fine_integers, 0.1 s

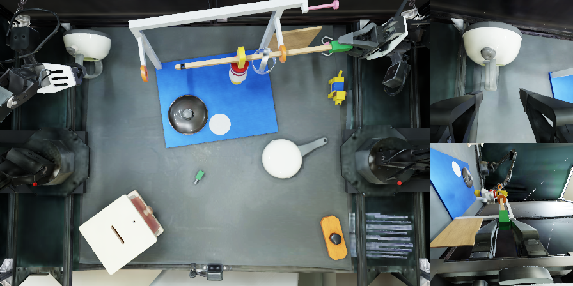R 270 -288 226, -14 99 1, 1 0 100, 20. L 234 360 141, 51 -18 -84, 1 -98 22, 49. Camera 3 -10 870, 6 1 -100, 0 -100 -1
27046,-28807,22601,1444,-21351,-21470,1989,23412,36042,14134,28231,1042,7781,4891

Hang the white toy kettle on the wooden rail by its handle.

27056,-28805,22600,1423,-21377,-21458,744,23183,36783,11568,28676,555,7486,5034
